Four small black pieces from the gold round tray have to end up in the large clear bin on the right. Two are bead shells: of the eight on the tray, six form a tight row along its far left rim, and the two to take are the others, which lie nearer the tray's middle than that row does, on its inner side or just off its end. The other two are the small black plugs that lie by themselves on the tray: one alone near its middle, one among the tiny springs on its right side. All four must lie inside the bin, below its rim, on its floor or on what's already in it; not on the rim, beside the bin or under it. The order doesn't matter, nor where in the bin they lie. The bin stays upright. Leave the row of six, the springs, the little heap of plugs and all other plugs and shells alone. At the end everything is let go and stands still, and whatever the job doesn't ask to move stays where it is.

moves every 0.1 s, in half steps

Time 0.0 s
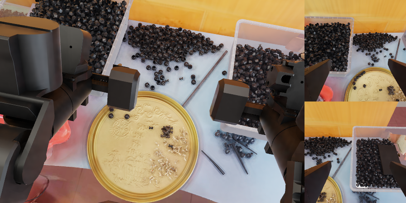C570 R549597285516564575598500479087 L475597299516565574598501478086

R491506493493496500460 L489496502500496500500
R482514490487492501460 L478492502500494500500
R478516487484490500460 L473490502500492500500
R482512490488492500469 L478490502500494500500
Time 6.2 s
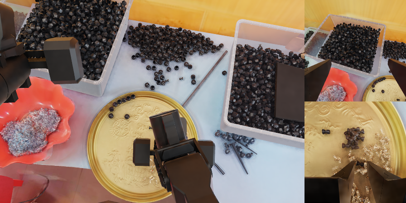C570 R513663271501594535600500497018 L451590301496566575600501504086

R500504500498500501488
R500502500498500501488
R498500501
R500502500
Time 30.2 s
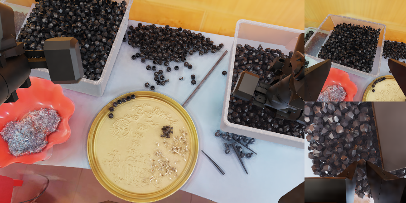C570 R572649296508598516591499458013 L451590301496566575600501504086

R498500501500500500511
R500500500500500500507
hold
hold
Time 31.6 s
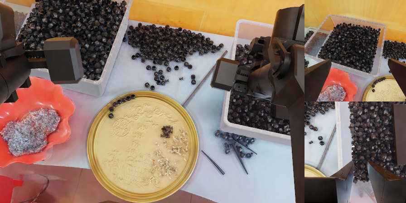C570 R553626299510593535597499474020 L451590301496566575600501504086

R438426493519484496500
R488488496
hold
hold
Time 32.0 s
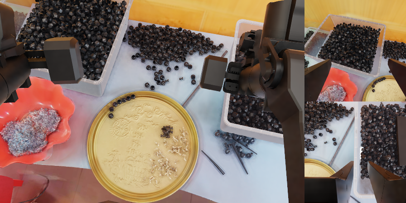C570 R548621298509591539598499478020 L451590301496566575600501504086

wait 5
R490504506500498500500
R464520517502490499500
R425540531504480500500
R386560536506470499500
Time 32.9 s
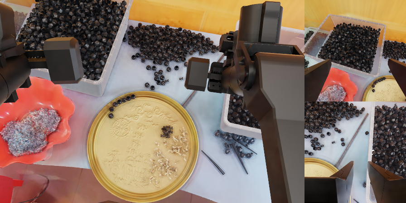C570 R538626302506591542599499487020 L451590301496566575600501504086

R355572531507464500500
R334582518507458500500
R321586500510456501500
R318588476510456501500
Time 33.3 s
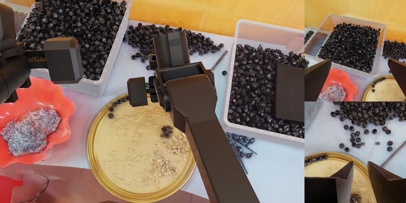C570 R505643304493588547599499516020 L451590301496566575600501504086

R327582457508458502500
R348574444507462503500
R376560441507468503500
R409544449507474503500
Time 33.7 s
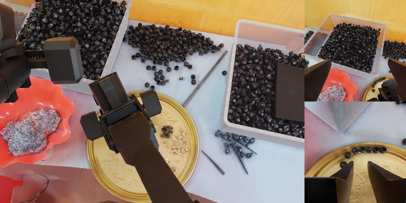C570 R476657294479585548592500540020 L451590301496566575600501504086

R448528468503484501500
R481510488
R498502497
hold
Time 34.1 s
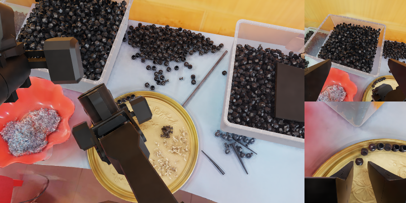C570 R472659291477585547590500544020 L451590301496566575600501504086

hold
hold
R497512502
R497522507
R497518507
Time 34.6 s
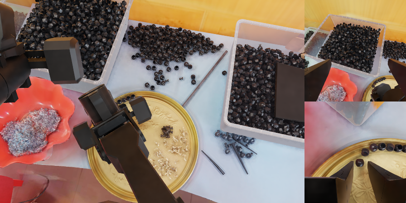C570 R472662292477585547590500544020 L451590301496566575600501504086

R498512504
R498512504
R498510504
R499508503
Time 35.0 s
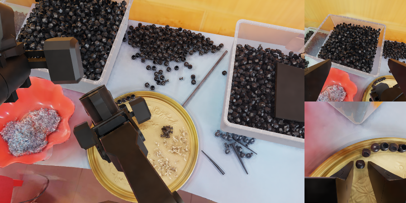C570 R471664292477585547590500544020 L451590301496566575600501504086

R500502500500500500488
R497500499501500502488
hold
hold
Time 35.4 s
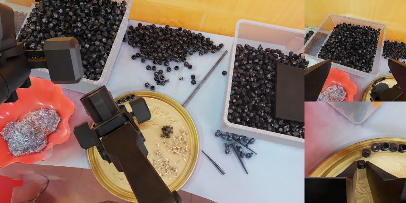C570 R471664292476585548590500544011 L451590301496566575600501504086

hold
hold
R502488499
R502476496
R501468497
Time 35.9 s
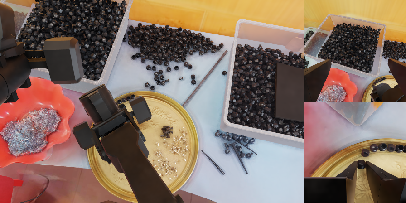C570 R472661292476585548590500544011 L451590301496566575600501504086

R501478497
R502478499
R502472499
R501468502
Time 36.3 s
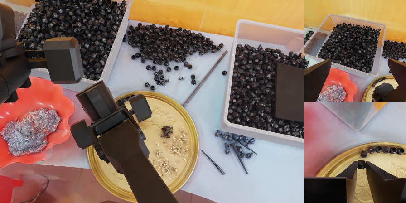C570 R472656292476585548590500544011 L451590301496566575600501504086

R498468501
R500470500
R501470502
R501470502
